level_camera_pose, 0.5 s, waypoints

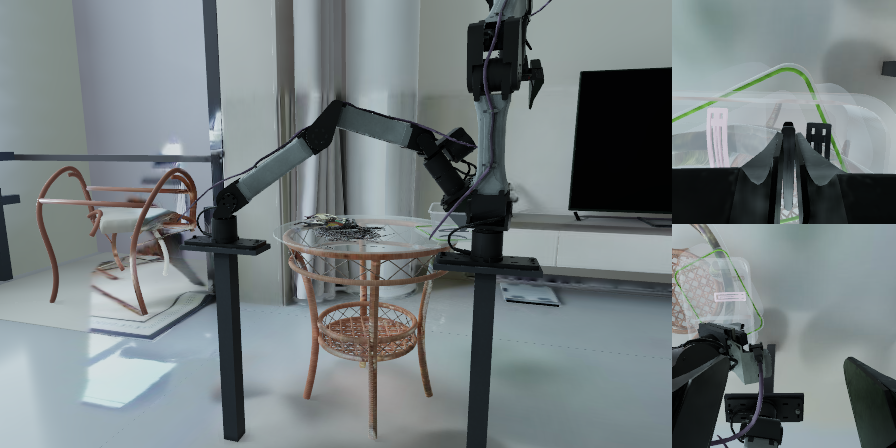R 432 -91 1147, 21 81 55, 95 -4 -30, 87. L 332 212 1140, 61 79 -3, -26 17 -95, 8. Camera 252, 0 18 98, 100 0 0
R608477537521581555595496470087 L583553535561579497474517405008

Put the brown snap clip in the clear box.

L583553535561579497474517405023
